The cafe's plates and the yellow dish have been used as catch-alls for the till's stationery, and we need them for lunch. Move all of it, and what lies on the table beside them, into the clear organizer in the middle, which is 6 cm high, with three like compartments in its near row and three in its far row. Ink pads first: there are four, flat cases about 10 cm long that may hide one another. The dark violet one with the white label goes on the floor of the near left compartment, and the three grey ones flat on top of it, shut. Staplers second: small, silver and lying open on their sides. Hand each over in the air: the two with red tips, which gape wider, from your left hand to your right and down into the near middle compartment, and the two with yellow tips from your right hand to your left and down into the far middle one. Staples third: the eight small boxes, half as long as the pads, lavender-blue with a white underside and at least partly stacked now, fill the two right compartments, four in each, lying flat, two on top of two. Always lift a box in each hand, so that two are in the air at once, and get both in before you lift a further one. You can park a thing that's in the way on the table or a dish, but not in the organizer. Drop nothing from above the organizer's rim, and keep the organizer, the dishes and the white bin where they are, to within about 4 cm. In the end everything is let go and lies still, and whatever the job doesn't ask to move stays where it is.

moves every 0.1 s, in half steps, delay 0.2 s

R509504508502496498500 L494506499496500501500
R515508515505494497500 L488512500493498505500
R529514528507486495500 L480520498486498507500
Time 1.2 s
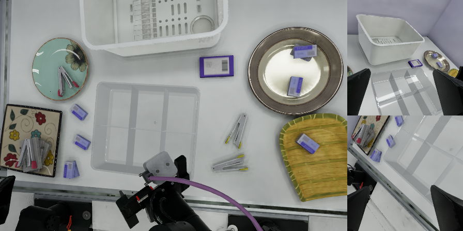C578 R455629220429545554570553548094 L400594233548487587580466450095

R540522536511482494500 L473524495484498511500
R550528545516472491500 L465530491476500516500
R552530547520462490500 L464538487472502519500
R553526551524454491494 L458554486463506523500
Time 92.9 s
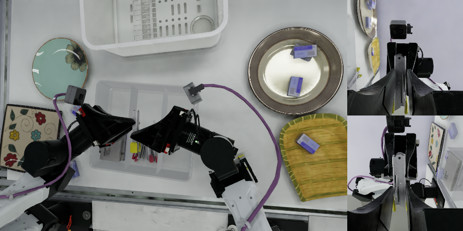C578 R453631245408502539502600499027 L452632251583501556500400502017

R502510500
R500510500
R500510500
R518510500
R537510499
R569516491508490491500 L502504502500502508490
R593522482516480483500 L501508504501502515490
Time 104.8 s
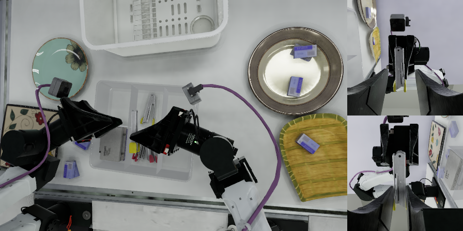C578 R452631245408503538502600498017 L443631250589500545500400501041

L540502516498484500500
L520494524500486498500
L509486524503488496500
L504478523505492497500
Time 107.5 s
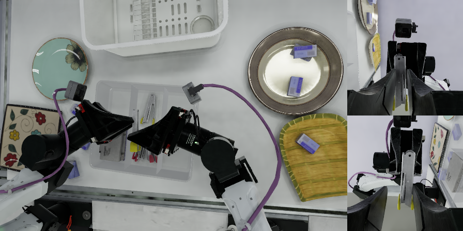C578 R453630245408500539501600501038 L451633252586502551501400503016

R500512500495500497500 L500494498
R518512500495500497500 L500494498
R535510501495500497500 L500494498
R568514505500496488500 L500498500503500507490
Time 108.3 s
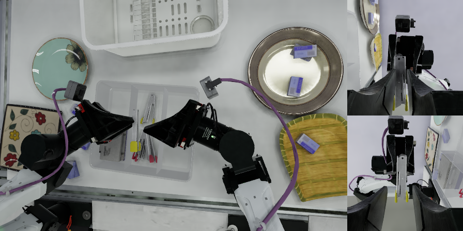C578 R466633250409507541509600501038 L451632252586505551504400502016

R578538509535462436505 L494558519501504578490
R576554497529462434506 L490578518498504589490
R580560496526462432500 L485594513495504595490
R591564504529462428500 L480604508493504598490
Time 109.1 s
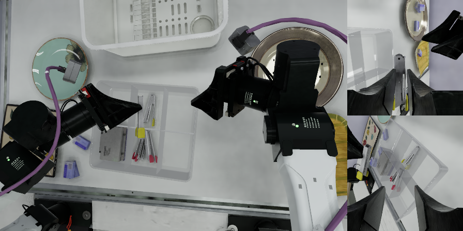C578 R489635266417545532555571543045 L454634260571549551560421492016

R628564522536440424500 L456606506496502603490
R631562526534430429505 L452594505495502597490
R635558531534422433500 L452584507496500591490
R632556533531416439506 L450574504497500579490
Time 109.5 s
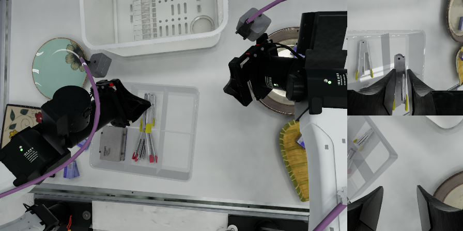C578 R507643275431567529564537567051 L455644262546573550588453489016

R628554532526414442500 L451566500496498569490
R621548526523414445505 L453556499496498558490
R615544525521414447500 L457546500496498550490
R599536516515424454500 L464538499496498538490
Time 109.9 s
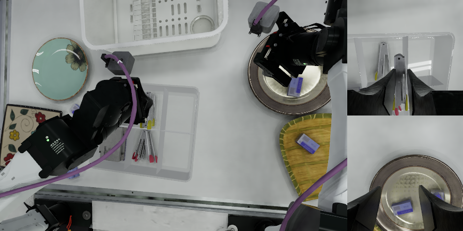C578 R529652287448582522540501592058 L453651263520584551598484488016

R586530511512432460500 L468534498496498528490
R561524500506448471500 L470530496496498522490
R544518494502458478500 L476528497496498518490
R525510487498472487500 L478528496495498517490
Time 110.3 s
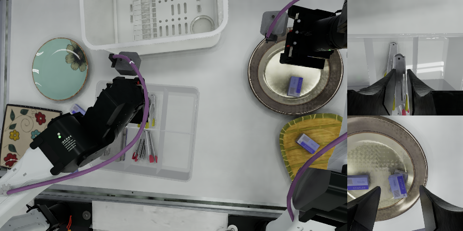C578 R543657294461590519509484598059 L451653264511585551599494488016

R512506482495482493500 L480528496495498515490
R502504478492490498500 L482526496495500513490
R498504477490494500500 L486518497496500509490
R496502477489496502500 L492506498
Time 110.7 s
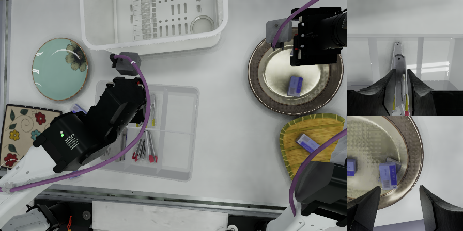C578 R546658296464592518498480598059 L449654264508586550599498489016

R496502477489496502500 L496502499
R496504477491496502500
R498504481493498503500
R498504487
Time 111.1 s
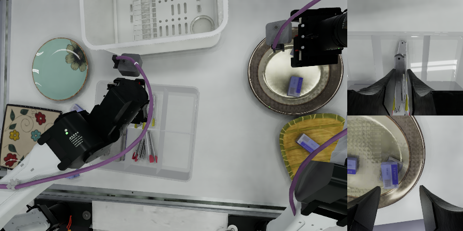C578 R546658294464592515496482598059 L448656263505587549599501488016

R500504492
R499504496
R496504497
R496502497
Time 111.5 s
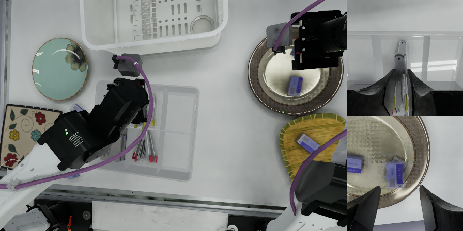C578 R547658293464592514496484599059 L448656263505587549599501488016

hold
hold
R499496504
R499496504
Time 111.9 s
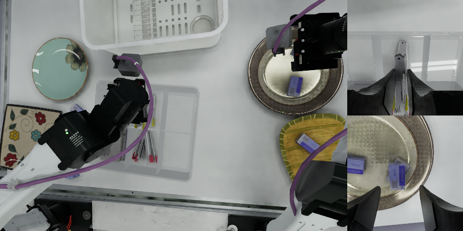C578 R546659292464592512496485599059 L448656263505587549599501488016

R499496504
R499496504
R499494504
R499494504
R499494504 L502510500
R500494502 L500524502
R500494502 L497548504
R499494504 L493574503
R499494504 L490590498
R499494504 L492590500
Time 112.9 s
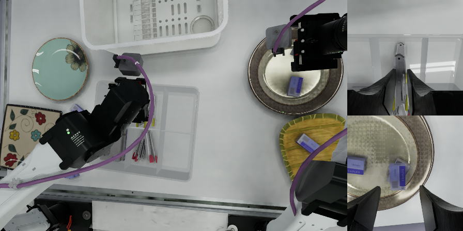C578 R546659292464592512496485599059 L449659264506586550599500488016

R499494504 L495568505
R499494504 L496550507
R499496504 L495530507
R499496504 L493520505
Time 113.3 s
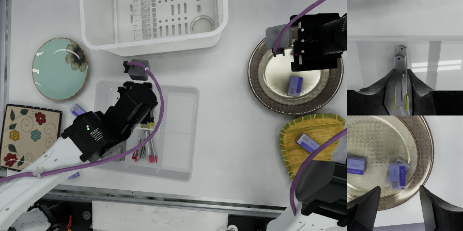C578 R546659292463592512496485599059 L448670263504587549599502488016

R500496502 L489516502
R500496502 L488518498
L487518495498500502521
L487516495498500502521
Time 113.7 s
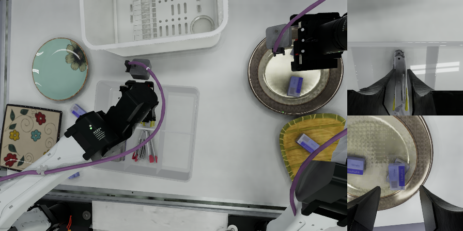C578 R546659292463592513496485599059 L449671264506586551599500488016

L489512494498500502518
L496502497
L504496501
L504494501
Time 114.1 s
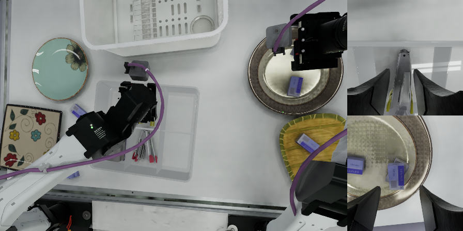C578 R546659292463592513496484599059 L447673264505587549599502488036

L502494500
L502476500
L502458500
L500416500
L502374500
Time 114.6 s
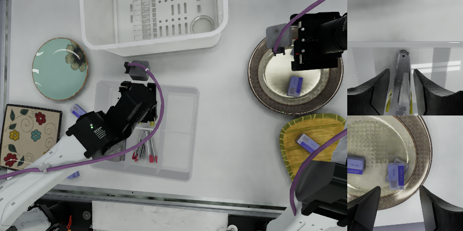C578 R546659292463592513496484599059 L447673264505587549599501488036

L472346478500500498500
L437338449498500498500
L387364410494500501508
L361396391489500502508
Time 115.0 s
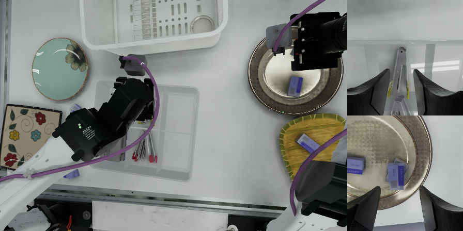C578 R546659292463592513496484599059 L447661264506587549599500488036

L343448375484500507510
L344482373480502508505
L352508375480502508508
L355522377482502507505
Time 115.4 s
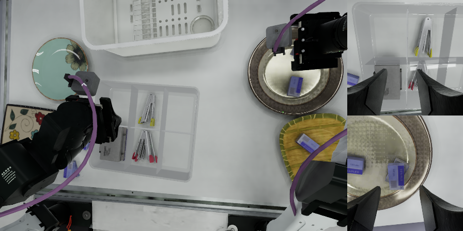C578 R546659292463592513496484599059 L428644251508587549599498489046

L361538380485504505508
L365550381485504505505
L377560392485506505507
L389566400485506503500
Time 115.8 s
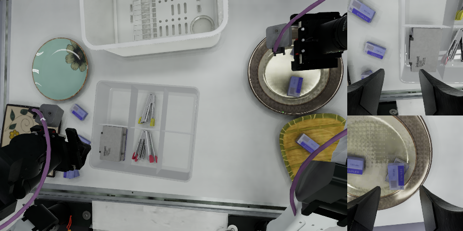C578 R546659292463592513496484599059 L403648231505590543600498491056

L414562418485508503500
L432556431487508504500
L455542448489510502500
L467536459489510502500
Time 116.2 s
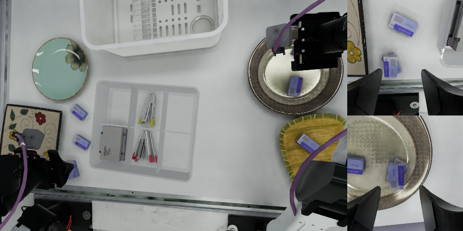C578 R546659292463592513496484599059 L388657220504591541600499493059

L482522470489510502500
L492512478491508502500
L499506484492506500500
L499506485494504501500
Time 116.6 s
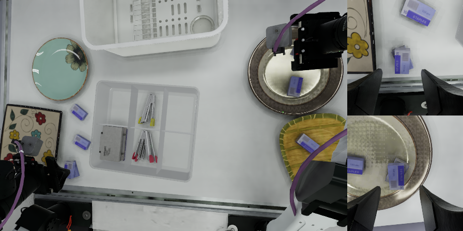C578 R546659292463592513496484599059 L382661216504592539600500490059

L499506485492504500500
L499506485492502500500
L499506485492500500500
L500504490
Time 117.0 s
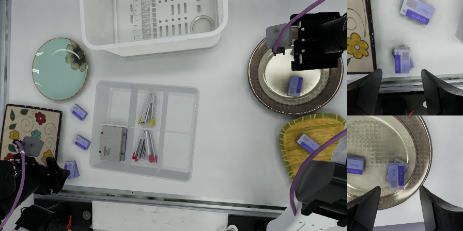C578 R546659292463592513496484599059 L382661215505592539599500488059

L499502494
hold
hold
hold
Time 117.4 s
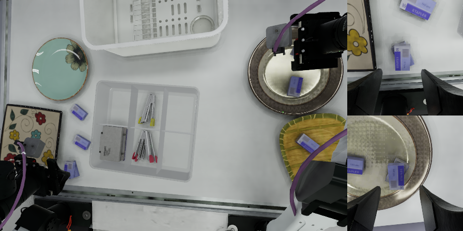C578 R546659292463592513496484599059 L382661214505593537599500488059

hold
R502514498497500495500 L500514502
R504528499493502493500 L500528502
R507540497491502492500 L500548502
R511552494490504490500 L502556509
R507558493489502492500 L505546517507498495500
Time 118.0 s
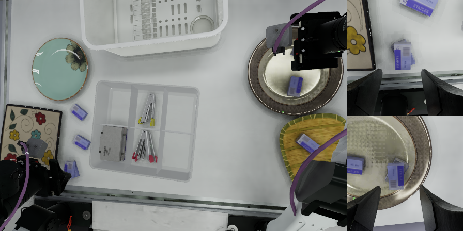C578 R547659293464592513496484599059 L382665212504594534599500488059

R505560493489502494500 L506534524509498496500
R505554497491500494500 L506514530511498496500
R503554496493500495500 L507504528511500496500
R503550495491498494500 L506498522509500498500
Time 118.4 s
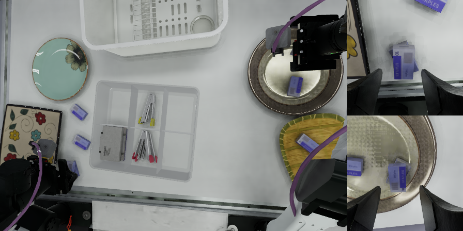C578 R547662292465593513498486599059 L381673211504595532599500489059

R502546492491498496500 L505498517509500498500
R503534496493498496500 L503498515507500497500
R501534496493498496500 L503498515506500499500
R501534494493498496500 L504498513
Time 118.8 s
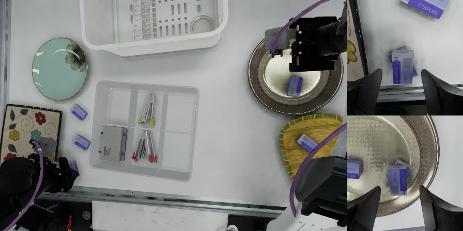C578 R548665292466593513498486599059 L382673212504594533599499489059

R501534494493498496500 L502498509
R500534492491498496500 L501500504
R499530494492498498500
R499522494494500499500
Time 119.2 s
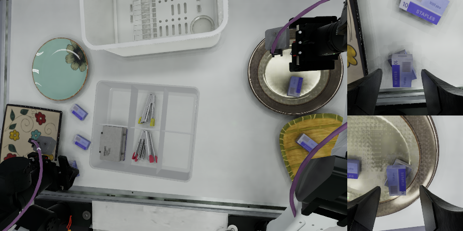C578 R548666293467593513497486599059 L382673214505593536599498490059

R499510496
hold
R500494502
R500492502
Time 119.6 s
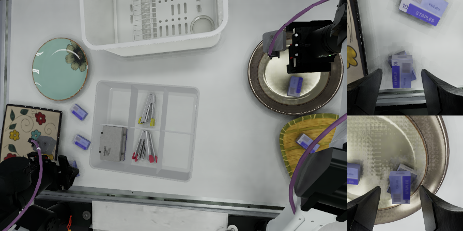C578 R548670292467594509497489599059 L382673214505593536599498490059

R500492502
R500492502
R500492500
R500492500
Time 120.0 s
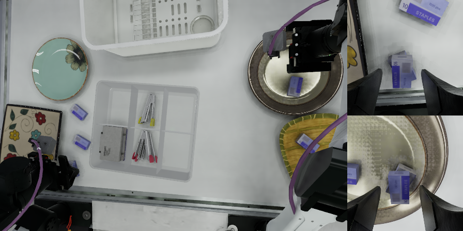C578 R548670292468594510497489599059 L382673214505593536599498490059

R500492500
R500494502
R500494502
R500494502500500500460 L500500500500500500460
R500494502500500500460 L500500498500500500460
R500494502500500500468 L500500500500500500469
R500494502500498500490 L500500500500500500490
R500494502500498500490 L500498500500500500490
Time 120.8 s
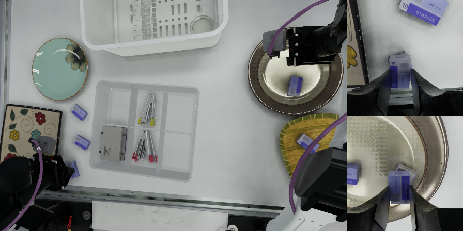C578 R548670292468594510497489599027 L382673214505593536599498490028

R500498500500498500491 L500498500500500500491
R498486498 L500482500
R499472496 L500466500
R493438493 L502430500500502500490
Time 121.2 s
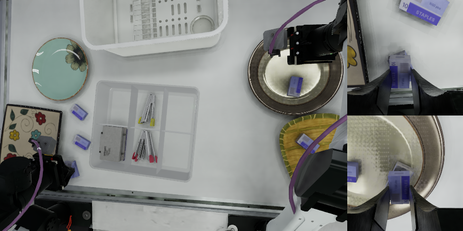C578 R548668293468594510497488599027 L382673214505593536599498490028

R488410489 L507394504502504498490
R445406469496502501490 L535380507502520498490
R404410450493504503490 L561388502500534500490
R362434434489506504490 L593416494496552501490
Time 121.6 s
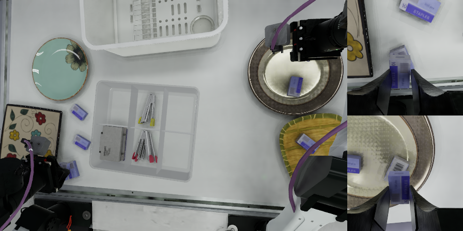C578 R547660293468594512497487599027 L383664215506593537599498488028

R341446429491508504490 L607438495493558505490
R340466435493514505490 L630452502497570504490
R346484443495518505490 L649456509502578500490
R352498454497520504490 L658468517505580497490
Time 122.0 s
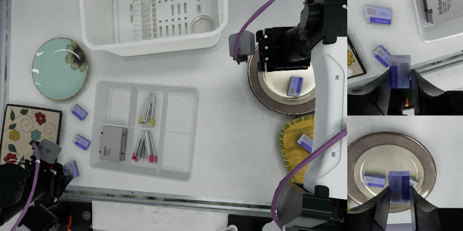C578 R526649284467594506495492600027 L398652215516593532591498459028

R351506458497522504490 L665478523505582493490
R351512460499522504490 L648484525508574489490
R351518460499522504490 L634490523509566487490
R364520467501522504490 L604490519507552485490
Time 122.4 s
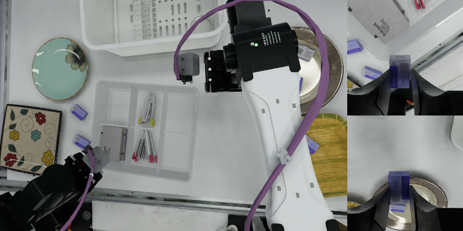C578 R497649272466594501499499600027 L422651216522596519565500424028

R373522473503522505490 L582486516507540485490
R398520482503522505490 L558482514507526487490
R416520489503520505490 L541478510507518487490
R439516498505518503490 L531476508504510489490
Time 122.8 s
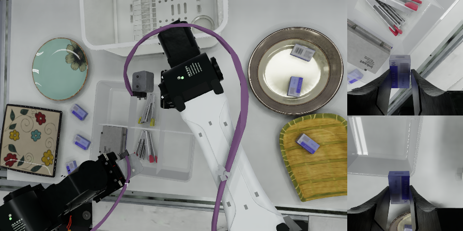C578 R476653264466594499503502600027 L433653217527595514548500412028

R455518501504514503490 L525478509504508489490
R475520505504512501490 L525478509504506489490
R488518510502508500490 L525478507504506489490
R498518512502506500490 L521480506502504490490
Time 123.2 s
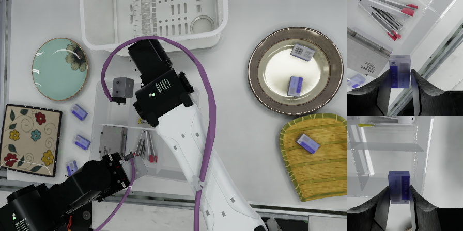C578 R467653262464593502508501600027 L434653217528595514545500411028

R500518512 L515486505502502492490
R500518512 L508494502
R500516512
R502516511
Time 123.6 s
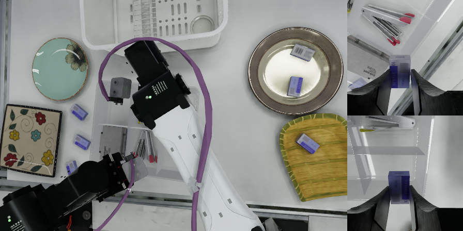C578 R466654262464593502509501600027 L437650218533593515543499410028

R503514507
R503512505
R502508502
R502504500
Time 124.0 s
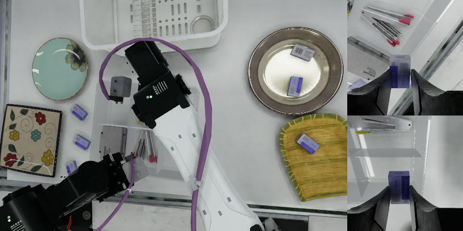C578 R466655263464593504510500600027 L437650218533593515543499410028

hold
hold
hold
R500514498
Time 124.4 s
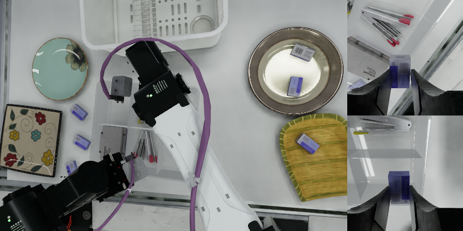C578 R466656263464593503510500600027 L437650218533593515543499410028

R502530498
R502556500500500498490
R501570504
R498578510
R498580512504502501490
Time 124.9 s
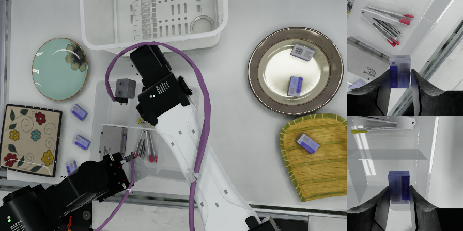C578 R467663262465594502510502599027 L437650218533593515543499410028

R495564515
R493546517507502504490
R493522517507500504490
R493506515505500503490
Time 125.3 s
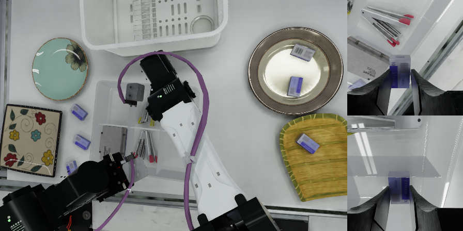C578 R468675261466594501511503599027 L437650218533593515543499410028

R496500511
R496498507
R499498506
R499498506
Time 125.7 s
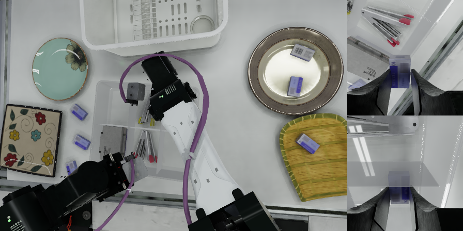C578 R467676262466594502511501599027 L437650218533593515543499410028

R499498506502500500514
R499498506502500500511
R499498506502500500509
R499498506
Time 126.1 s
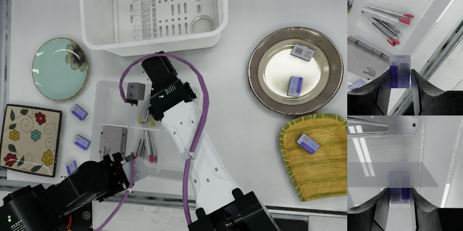C578 R467676262465594503511501599038 L437650218533593514543499410028

R499498506
R499498506
R499478506
R499460506
R499418504
R502384498
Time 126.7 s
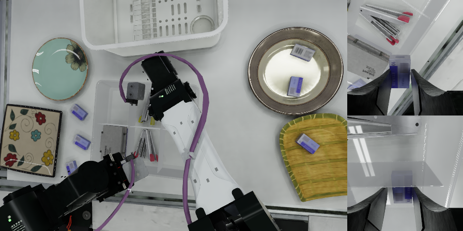C578 R467675263465594503511501599038 L437650218533593514543499410028

R545372491498514500500
R586370478496530499500
R645406468495550497507
R676434466495564497507
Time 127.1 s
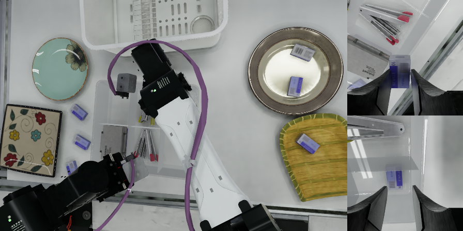C578 R469661266464593507515498599038 L437650218533593514543499410028

R689472464493576496510
R686494470490582498505
R672506487494594499508 L514498501500508500490
R663512502498606500505 L531498500500516500490
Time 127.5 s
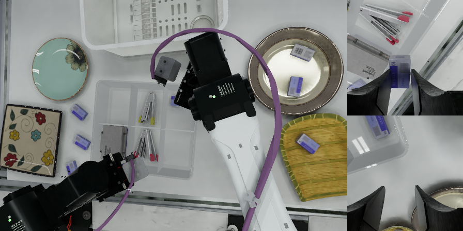C578 R494653265469594517544499590047 L437650218533593514543499410028

R646516517502614498507 L565500503500534502490
R633518527504620499500 L599502505500550500490
R618518532504618499506 L623506508500562500490
R610522532504614499500 L626512505498568498490
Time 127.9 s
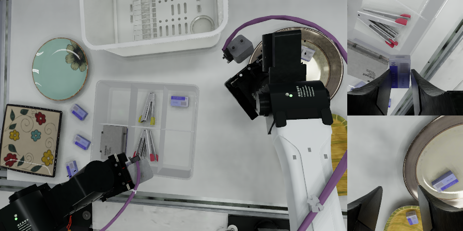C578 R521657267482595526583500555054 L441651219532594512537500407028

R593530525500600500505 L610514502498562498490
R579528522500588500500 L594516498496558497490
R557514522502568498500 L568512495496546497490
R542502523507552497500 L550508494496536497490
